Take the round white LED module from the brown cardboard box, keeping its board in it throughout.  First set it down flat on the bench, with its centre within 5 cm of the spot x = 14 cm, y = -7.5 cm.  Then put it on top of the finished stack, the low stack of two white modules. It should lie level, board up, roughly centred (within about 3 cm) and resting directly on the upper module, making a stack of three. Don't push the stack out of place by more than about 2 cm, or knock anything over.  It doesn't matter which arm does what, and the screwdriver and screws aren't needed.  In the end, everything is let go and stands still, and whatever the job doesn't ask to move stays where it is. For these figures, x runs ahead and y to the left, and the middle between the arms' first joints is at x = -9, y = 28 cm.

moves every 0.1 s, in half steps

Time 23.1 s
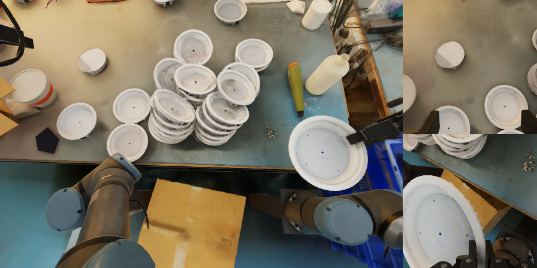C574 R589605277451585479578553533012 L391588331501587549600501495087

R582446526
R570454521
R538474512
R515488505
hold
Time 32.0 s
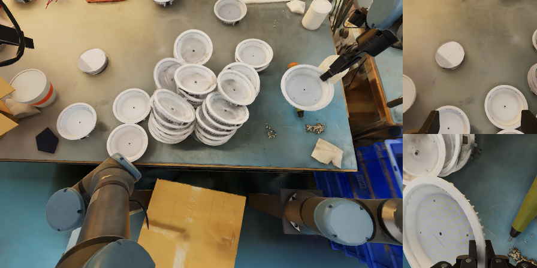C574 R602637340453585475575553540012 L391588331501587549600501495087

R486436602
R487436604
R487438604
R487438604
R487438604
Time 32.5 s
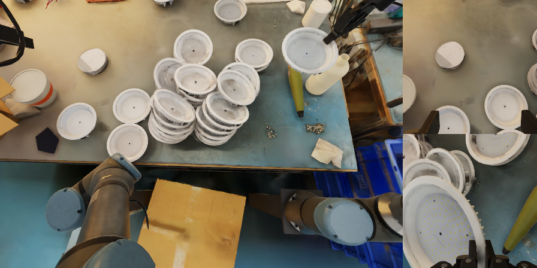C574 R599623362453585475575553540012 L391588331501587549600501495087

R486438602
R486442600
R487452585
R490460572
R493478541
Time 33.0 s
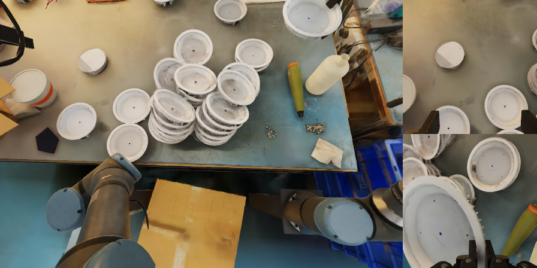C574 R597609384453585475575553540012 L391588331501587549600501495087

R496494517
R498504500
R498504500
R498504500
R498504500
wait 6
R486532520
R455618564496500501490
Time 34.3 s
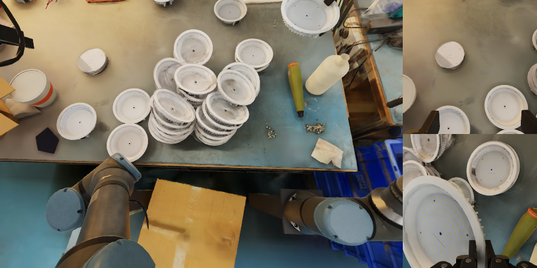C574 R596610386453585475575553540012 L391588331501587549600501495087

R415722606490500502490
R434674579492500502490
R425698566490500502490
R422706553492500502490
R419714547490500502490
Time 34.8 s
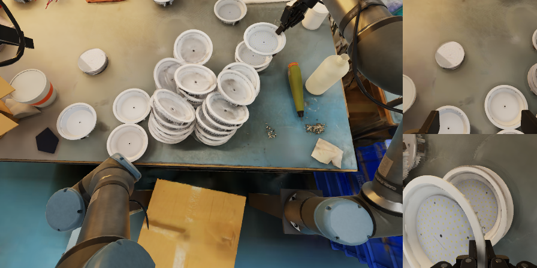C574 R577661405452582469574557536012 L391588331501587549600501495087

R461598517
R490524502
hold
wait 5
R500500500
R500502500
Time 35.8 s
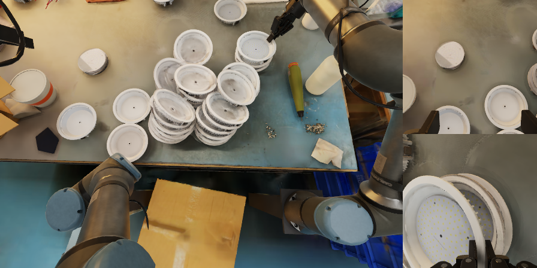C574 R574669406451581468574558535012 L391588331501587549600501495087

R500504500
R500504500
R500506500
R500506500
R500506500
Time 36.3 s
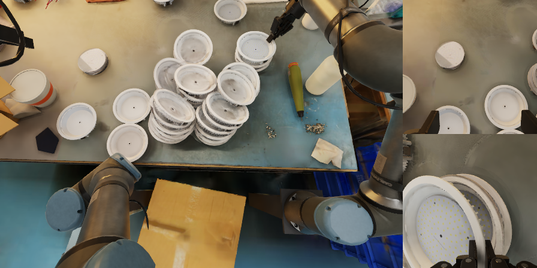C574 R574670406451581468574558535012 L391588331501587549600501495087

R500506500
R500508500
R500508500
R500506500
R500506500
R500506500
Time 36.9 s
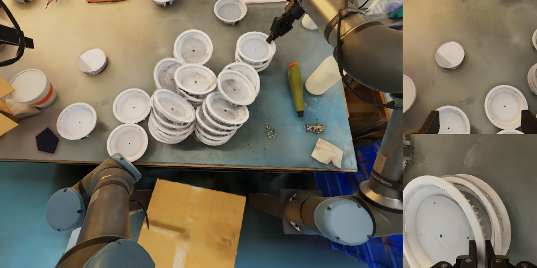C574 R574670406451581468574558535012 L391588331501587549600501495087

R500508500
R500506500
R500506500
R500504500
R500504498
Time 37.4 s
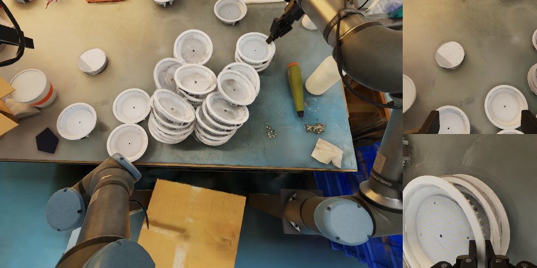C574 R574672406451581468574558535012 L391588331501587549600501495087

R502504498
R500504500
R500502500
R500500500
hold
R500498500
hold
R500498500500500500519
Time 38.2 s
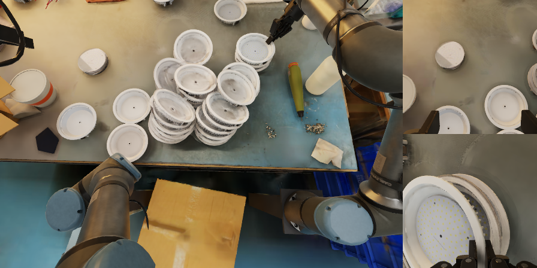C574 R574672406451581468574558535012 L391588331501587549600501495087

R500498500500500500519
R500498500500500500519
R500498500500500500511
hold
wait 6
R507488505
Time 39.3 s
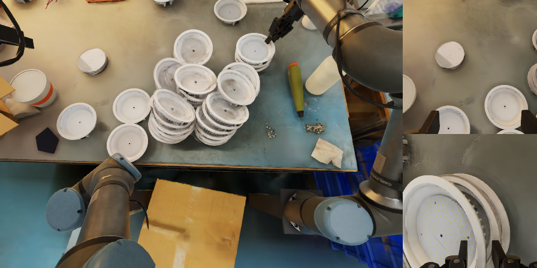C574 R574672406451581467574558535030 L391588331501587549600501495087

R514476509
R524458515
R529454518
R528438516
R526430515
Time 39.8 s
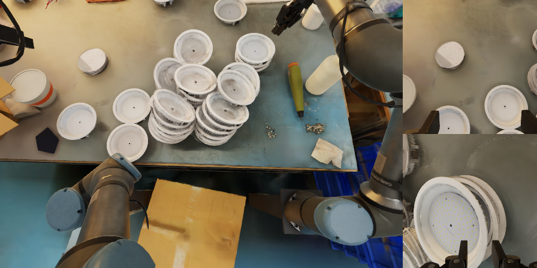C574 R578660410451581468574558535030 L391588331501587549600501495087

R519426510
R514432507
R509444504
R509454502
R505478503
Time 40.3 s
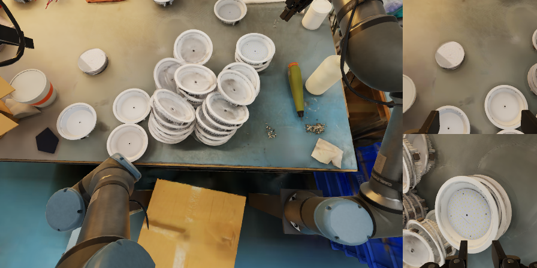C574 R581645411451581468574558535030 L391588331501587549600501495087

R504494501
R502506502
R502506500
R502506500
R502506500
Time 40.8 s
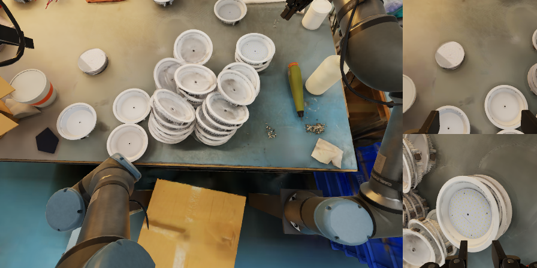C574 R581644411451581468574558535030 L391588331501587549600501495087

R502504500
R502504500
hold
hold
hold
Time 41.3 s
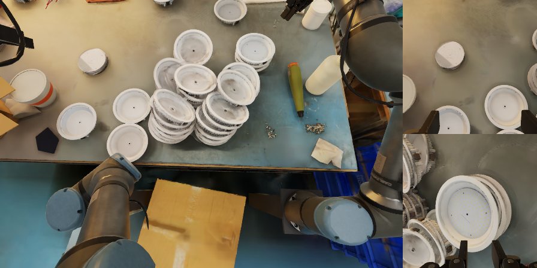C574 R581645411451581468574558535030 L391588331501587549600501495087

hold
hold
hold
hold
hold
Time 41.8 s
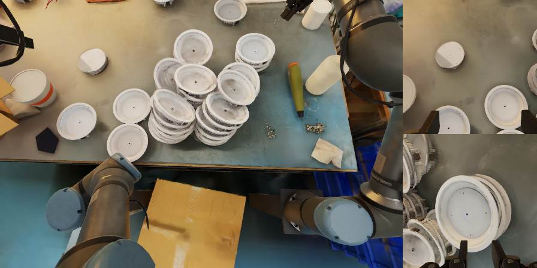C574 R581645411451581468574558535030 L391588331501587549600501495087

hold
hold
hold
hold
hold
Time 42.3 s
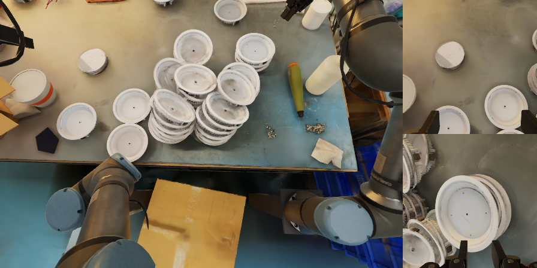C574 R581645411451581468574558535030 L391588331501587549600501495087

done
